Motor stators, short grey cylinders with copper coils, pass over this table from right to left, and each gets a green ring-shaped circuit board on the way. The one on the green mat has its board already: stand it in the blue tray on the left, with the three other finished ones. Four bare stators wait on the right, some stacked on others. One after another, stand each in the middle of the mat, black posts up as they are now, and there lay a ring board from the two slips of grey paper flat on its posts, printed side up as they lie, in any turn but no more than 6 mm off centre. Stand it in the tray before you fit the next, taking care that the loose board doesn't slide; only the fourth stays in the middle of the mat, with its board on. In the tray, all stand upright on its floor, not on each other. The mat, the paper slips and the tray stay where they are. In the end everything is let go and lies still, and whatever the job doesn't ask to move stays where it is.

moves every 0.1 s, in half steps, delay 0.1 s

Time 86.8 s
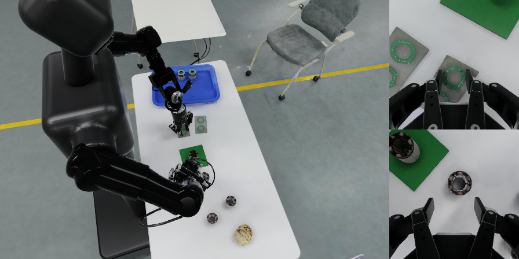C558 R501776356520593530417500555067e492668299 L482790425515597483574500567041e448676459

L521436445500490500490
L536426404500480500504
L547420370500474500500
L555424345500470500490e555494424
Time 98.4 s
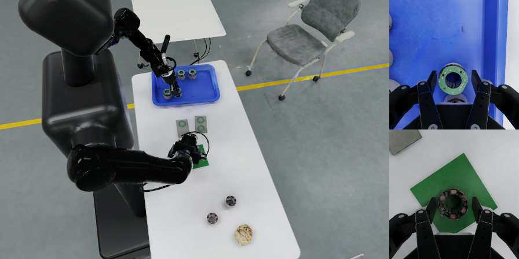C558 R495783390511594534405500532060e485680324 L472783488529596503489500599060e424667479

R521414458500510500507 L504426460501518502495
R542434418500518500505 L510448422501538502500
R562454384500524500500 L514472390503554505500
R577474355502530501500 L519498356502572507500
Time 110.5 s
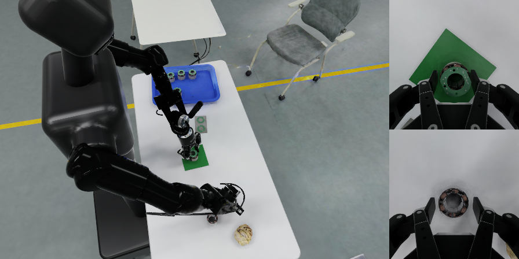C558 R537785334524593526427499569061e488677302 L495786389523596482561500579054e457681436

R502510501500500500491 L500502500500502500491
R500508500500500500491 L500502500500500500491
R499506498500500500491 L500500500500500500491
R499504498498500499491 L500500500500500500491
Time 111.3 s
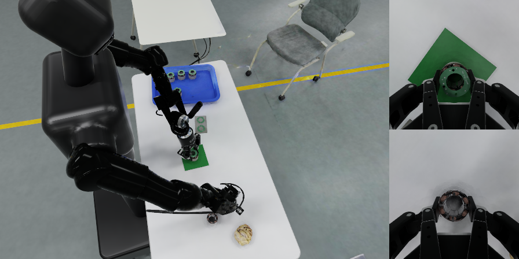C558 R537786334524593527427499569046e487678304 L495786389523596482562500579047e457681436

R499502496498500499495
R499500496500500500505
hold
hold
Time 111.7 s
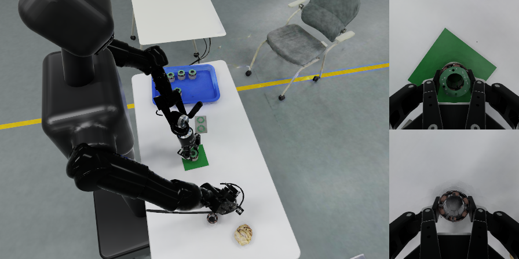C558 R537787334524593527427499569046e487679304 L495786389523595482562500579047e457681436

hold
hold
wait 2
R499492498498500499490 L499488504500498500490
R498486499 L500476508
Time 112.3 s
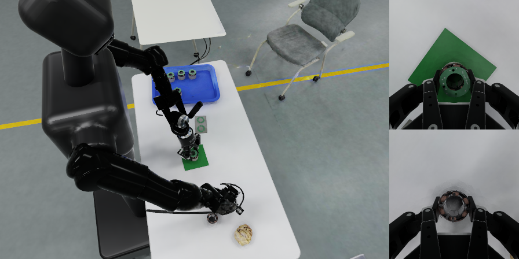C558 R537787334524593527427499568046e487678304 L495786389523595482562500579047e457681436

R489472512498498499490 L498460541500486500490
R481458524498496499490 L498444572501476498490
R465454555500490500490 L498444619501458498490
R448454579500484500490 L494448658501442498490
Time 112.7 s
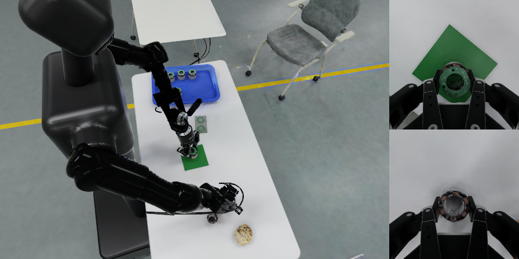C558 R535785335524594526427500568046e488676302 L494784393523596483558501581046e456680441

R431462604502478501490 L492454688501430498490
R417470621502474501490 L491460708501422498490
R407476633502472501490 L485466722500416500490
R401480641501470498490 L481468729500414500490
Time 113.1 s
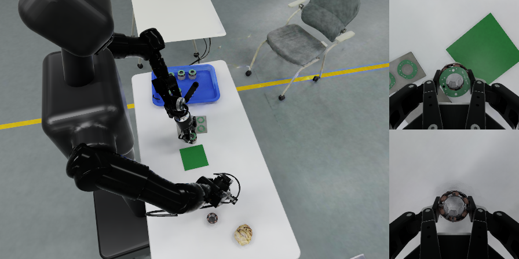C558 R528782346521594528421500562046e490673302 L493779415528596490533500594046e450675456

R397482649501468498490e511494561 L480470733500412500490
R394484650501466498490e508496572 L479470736500410500490
R392484650500466500490 L479470738501408498490
R390486649500466500490 L479470738501408498490
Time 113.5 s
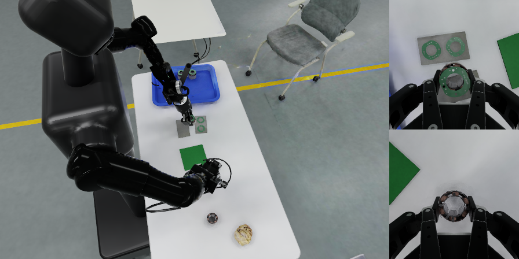C558 R518781360519594530415500553046e491673307 L491777437529596498505500600046e442672467

R394488644500468500490 L479470738501408498490
R395490638500468500490 L480470743502410499490
R408496623500472500490 L482486727501416498490
R418502609500476500490 L483500713501422498490
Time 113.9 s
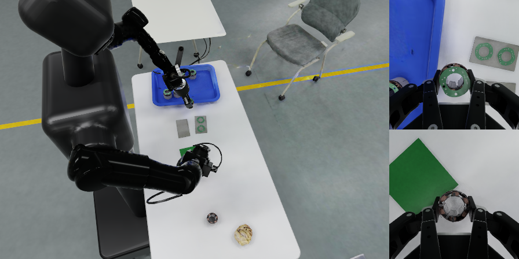C558 R507781376515594532409500543046e490674316 L489774463528596509470500595046e435668474

R436508585500480500490 L486528672501438498490
R454514566501484498490 L487550637501450498490
R464518549501488498490 L491558597501464498490
R470522536500492500490 L494562561498476499490
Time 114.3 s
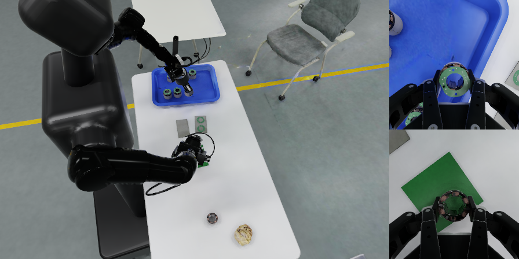C558 R499782388512593534406500534046e487677325 L487778485524596517446499584046e432670475

R479522524500494500490 L498554539498484499490
R485520517e479526511 L498546522498490499490
R491516510e482524504 L501536513498494499490e503538474
R494514507 L500528506e501532480
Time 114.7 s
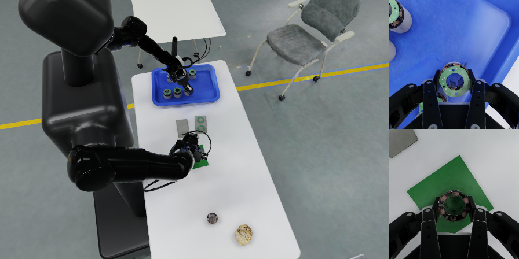C558 R496784390511593534405500533046e485679328 L486783489524596518441500581046e433675472

R495508503 L501518502
R498504501 L501512502
R498502499500500500515 L502506501500500500515
R498500499500500500515 L502504499500500500515
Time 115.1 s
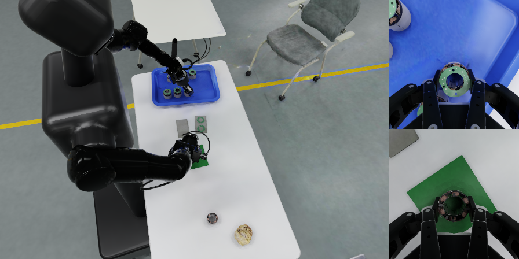C558 R496786391511593534405500532047e483681328 L486786490523596518440500580047e434678470

R498498499500500500512 L502502499500500500512
hold
hold
hold
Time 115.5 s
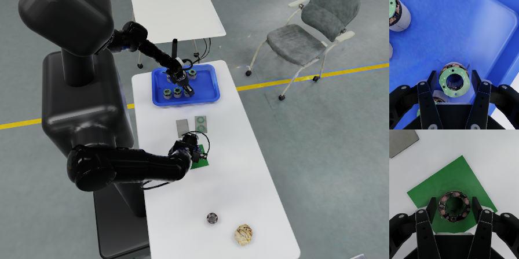C558 R496786391512593534405500532060e483681328 L486786490523596518440500580060e434678469

hold
hold
hold
hold
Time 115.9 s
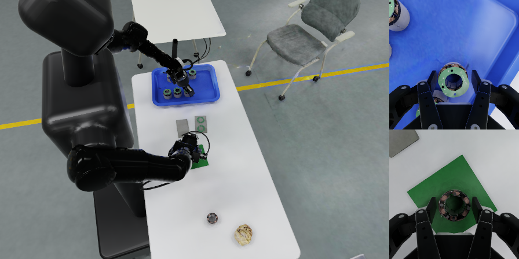C558 R496786391511593534405500532060e483681328 L486786490523596518440500580060e434678469

hold
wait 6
R502490501 L501486502
R502480501 L501476502
R501452498 L502448501
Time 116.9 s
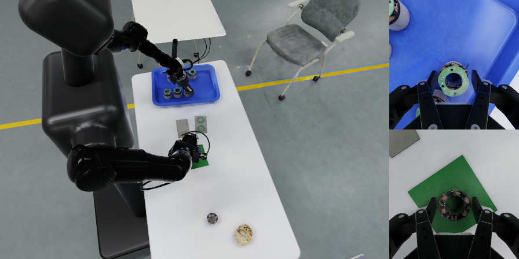C558 R496785391511593534405500532060e484680327 L486786489523596518440500580060e433677470

R499428498 L502424499
R502418476500502500508 L510420478501512498495
R507416456500504500508 L517422459499524498495
R515434413500508500505 L529448423499548496500
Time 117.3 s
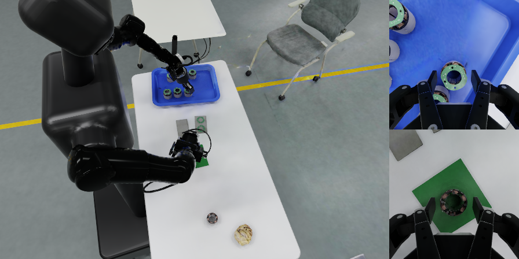C558 R496779390512593534405500532064e487677324 L486780489523596517441500581058e432673473

R522452378500512500500 L536472394499568496500
R529472344502514501500 L541496366500588494500
R532484322502518501500 L547514345500602494500
R534496306502518499500 L551526331500612494500
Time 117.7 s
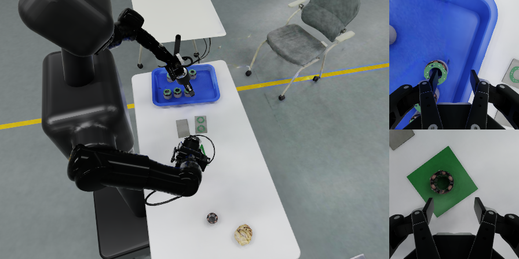C558 R500773376513593533407500537067e491671310 L491776478529595511465500594056e433670475

R532504293502520501500 L554536320500620494500
R529508288502520501500 L553540313499624496500
R530512284502520501500 L551542313499626496500
R530512283502520501500e471450381 L550542319499622496500
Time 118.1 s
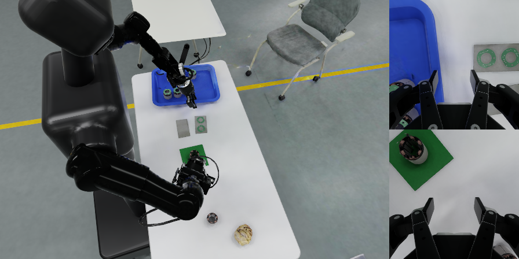C558 R504773356516593533410500543067e491667296 L497779461534594498504501600056e438671471

R528514282502520501500e468452392 L546542324499618496500
R527512296500518500500 L538542347501602496500e564542407
R525512310500518500500 L533540366501588498500e553542408
R524510339498514499500 L523536396501568498500
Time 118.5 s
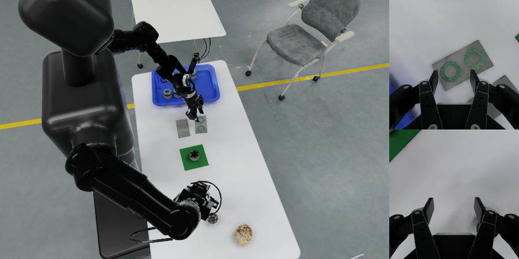C558 R508775334518593533413500550067e488662283 L503784442532593483546500589056e446675462

R518508368500512500500 L517534420500550500500
R511506402500508500500 L507530444500536500500
R507506427500506500500 L502528459500524500500
R503504449 L499520473500516500500
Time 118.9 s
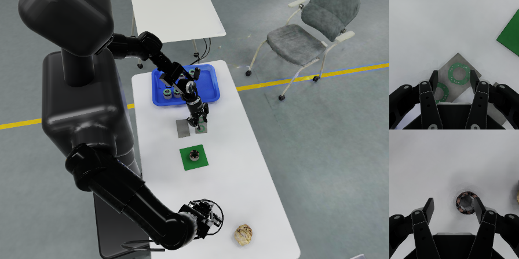C558 R511776319520592532416500554067e485660278 L506787433528593477564500577056e450679454

R501504463 L499514481499510502500
R500504475 L497510487499506502500
R499504481 L496508491
R498504485 L496506493
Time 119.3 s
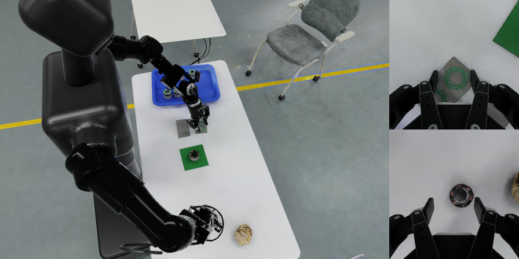C558 R511776315521592532416500555067e485659276 L506788431527593476568499574056e451680451

R497504487 L496504493
R498502491 L497504495
R498502493 L497502495
hold
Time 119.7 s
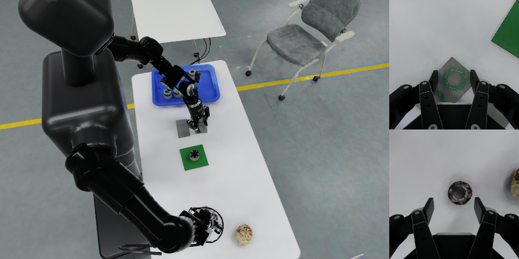C558 R511776314521593532417500555067e484659276 L506789430526593475568500573056e451681451

hold
hold
hold
hold
hold
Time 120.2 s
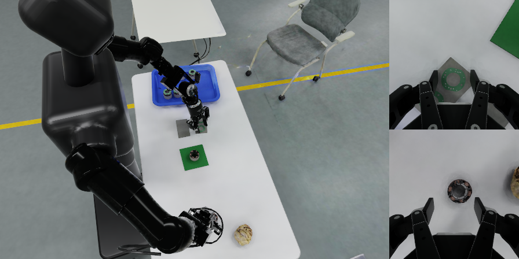C558 R511776313521593532417500555067e484659275 L506789430526593475569500573056e451681450

hold
L501500504
L503500505
L503500503
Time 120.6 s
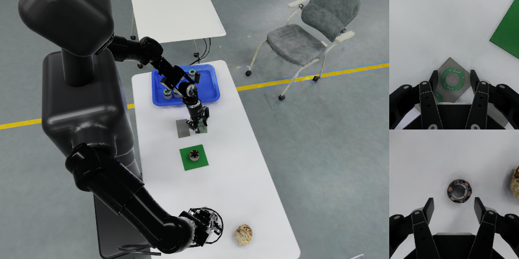C558 R511776313521593531417500555067e484659275 L505789430526593475569500573056e451681450

hold
hold
hold
L499500496
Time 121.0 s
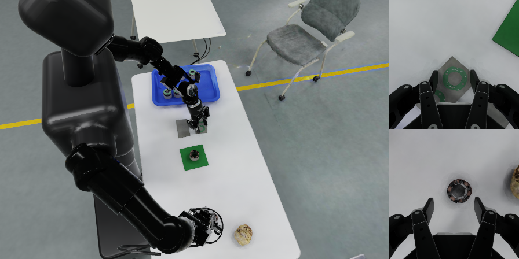C558 R511776313521593531417500555067e484659275 L506789431527593476568500573056e451681450

L499500496
L499500496
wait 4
L498502499
hold
L499504502
L499506502
L499508502
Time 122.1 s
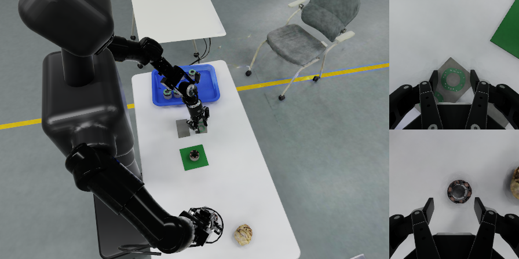C558 R511776313521593532417500555067e484659275 L506789430526593475568500573056e451681450

L501508502
L501508502
L501508504
L501508504
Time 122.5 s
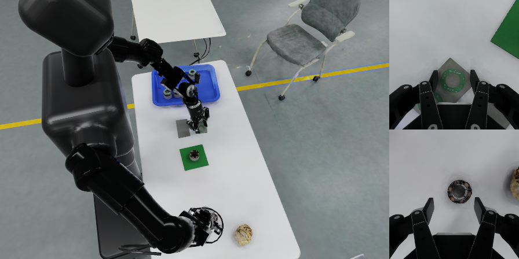C558 R511776313521593532417500555067e484659275 L506790430527593475568500573056e450682449

L499508504
L499508504
L499508504
L500500500
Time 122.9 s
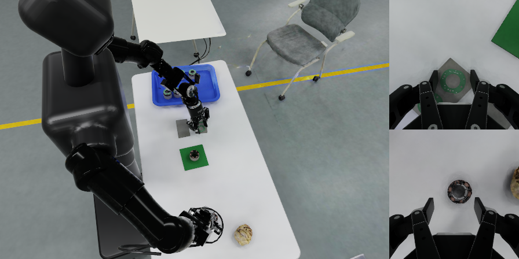C558 R511776313521593532417500555067e484659275 L506791430526593474568501573056e450683448

hold
L500498500
L498496499
L498494501
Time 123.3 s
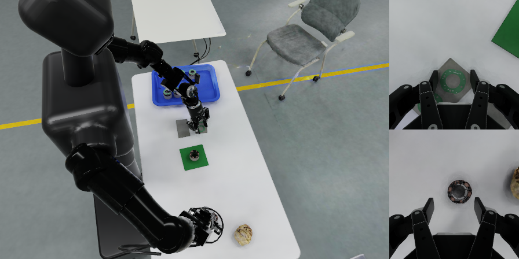C558 R511776313521593532417500555067e484659275 L506791430527593475568500573056e450683448

L498492501
L498494501
L499494504500500500478
L502494507500498500478
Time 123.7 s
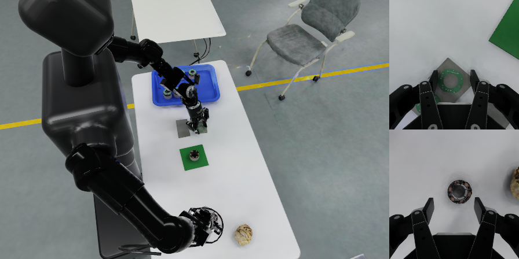C558 R511776313521593532417500555067e484659275 L505790429527593475568500573049e450682449

L501496504500500500485
L498498501499500502493
L499498502500500500493
L501498502500500500493
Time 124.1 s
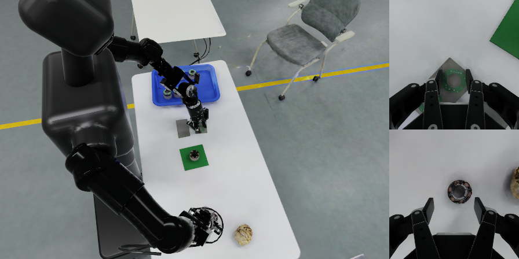C558 R511776313521593532417500555067e484659275 L505790429527593475568500573041e450682450

hold
L503500503
L503500503
L503500503
L503500503
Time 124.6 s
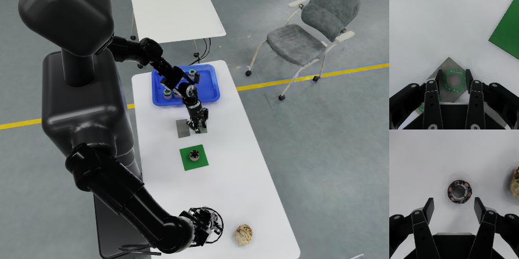C558 R511776313521593532417500555067e484659275 L505790429526593474568501573041e450682450

hold
hold
hold
hold
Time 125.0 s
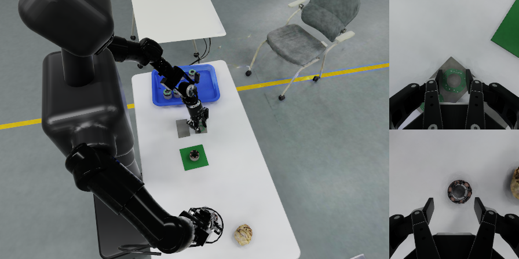C558 R511776313521593532417500555067e484659275 L505790430527593475568500573041e450682450

hold
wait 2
L497488497
L497476495
L492454467499496502490
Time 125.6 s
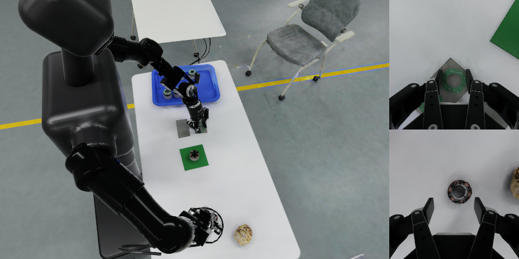C558 R511776313521593532417500555067e484659275 L505790429527593474569500573041e450681450

L488436443500492500490
L482426396500486500490
L473420359500482500490
L468422332502480501490
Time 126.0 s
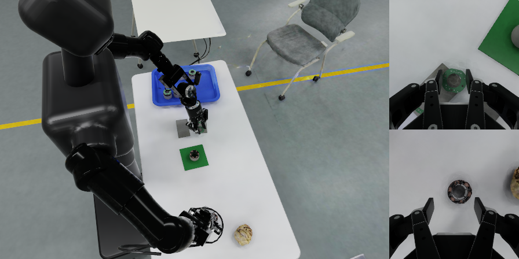C558 R511776313521593532417500555067e484659275 L504783421527593475566501575041e451677454

L461424318502478501490
L460438328501480502490
L462450339501482502490
L464476369501486502490e518522439
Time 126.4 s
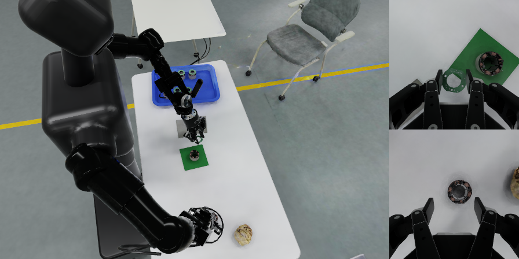C558 R511776313521593532417500555067e484659275 L501776402530593478559500581041e452678451

L470496395501490502490e518520439
L476510425501492502490
L480520449
L487520470
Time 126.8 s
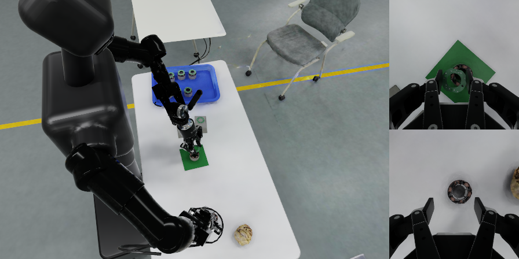C558 R511776313521593532417500555067e484659275 L499775390530593480556500583041e454680446

L491522481
L492516490
L493512494e505500487
L495510497e506496491
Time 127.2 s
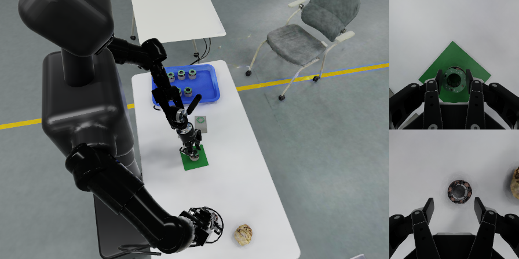C558 R511776313521593532417500555067e484659275 L498777388530593480555500584041e454681443

L496506499
hold
hold
hold
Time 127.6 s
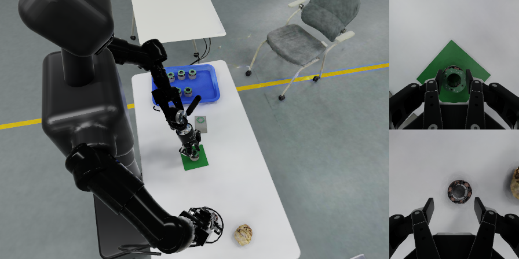C558 R511776313521593532417500555067e484659275 L497778388530593480555500584041e455681442

hold
hold
hold
hold
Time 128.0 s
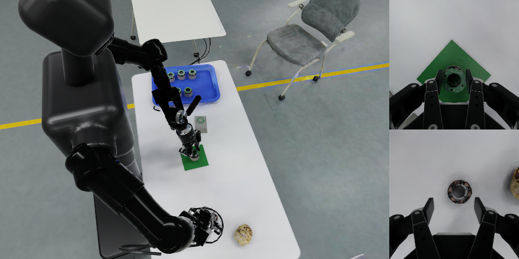C558 R511776313521593532417500555067e484659275 L497778388530593480554500584041e455681442

L500504500500500500505
L500506500
L500506500500500500520
L498506499500500500520
L496504499500500500514
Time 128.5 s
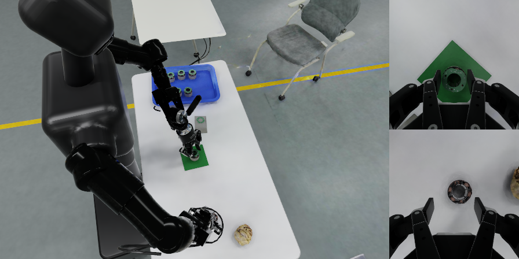C558 R511776313521593532417500555067e484659275 L498778388530593481554500584058e455681442

L496504499
L496504499
hold
hold
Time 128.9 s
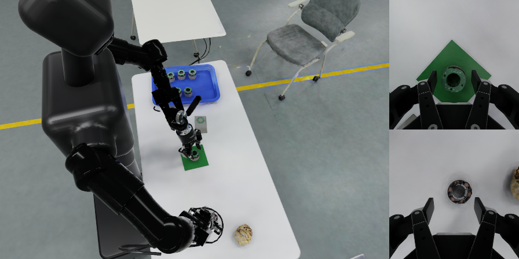C558 R511776313521593532417500555067e484659275 L497778388530593480554500584060e455681442

R510500503 L498502501497500497500
R517502505 L499504502495500495500
R527516507 L497510503490500485500
R535532509 L495516505483500477500
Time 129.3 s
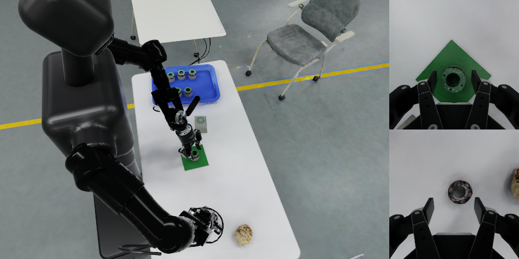C558 R511776314520593532416499555067e484660276 L497779388531593480554500584060e454682442

R531546508 L495526505482500473500
R523558508 L493534504480500472500
R517556507 L493536502483502477500
R511550507 L495536503488502482500
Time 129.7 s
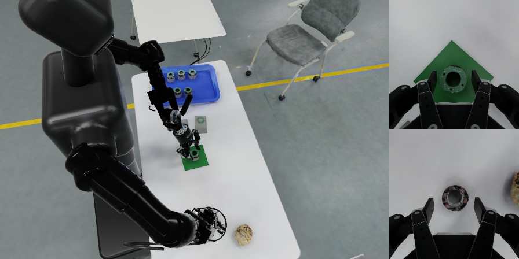C558 R515781315520593532416500555067e485664279 L497782388541587473554500584060e451685445

R507540506500500500495 L497530503493500488495
R505532503500500500495 L499526504496500493495e473528499
R503520503500500500491 L499516502497500495491e477522500
R504512501500500500491 L500510500497500497491
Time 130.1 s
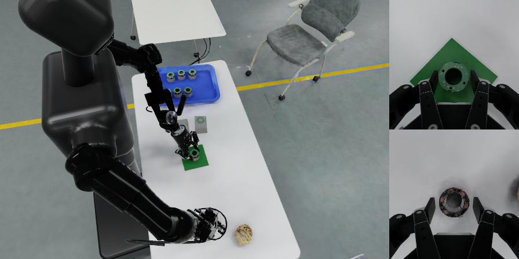C558 R515785315520593532416500555062e485668282 L496786389545585471555500584055e448687445

R504508501500500500491 L502504501499500498491
R504504501500502500491 L502502501498500499491
R502504501500502500491 L501500502500500500491
R502502501500502500491 L501500502500500500495
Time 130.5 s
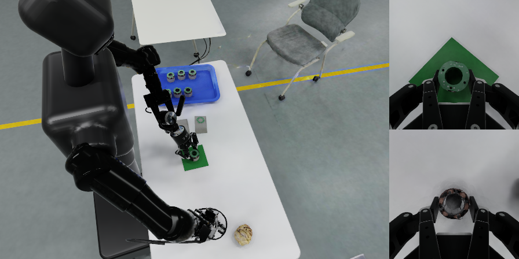C558 R515786315520593532416499555050e485669283 L496786388546584470555500584047e446689445

R502502501498500499491 L501500502500500500495
R502502499498500499491 L501500502500500500495
R502502499498500499495 L499500502502500501505
R502500499498500499495
